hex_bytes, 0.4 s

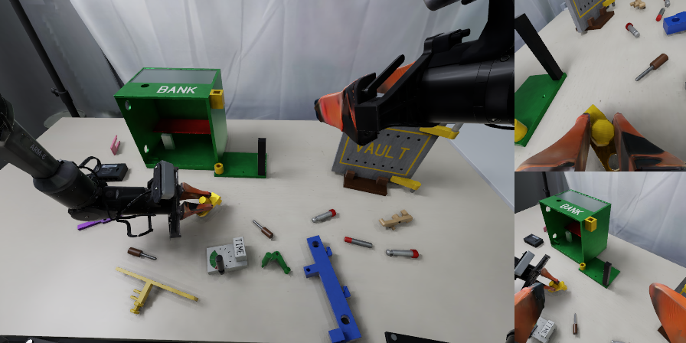R 116 121 252, -50 43 75, 83 -2 56, 99. L -120 428 340, 87 38 30, 19 31 -93, 18. Camera 481, 0 70 72, 100 0 0

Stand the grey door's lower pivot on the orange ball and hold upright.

7D39E297368478C90801287B63E78B96F6E1882FFF
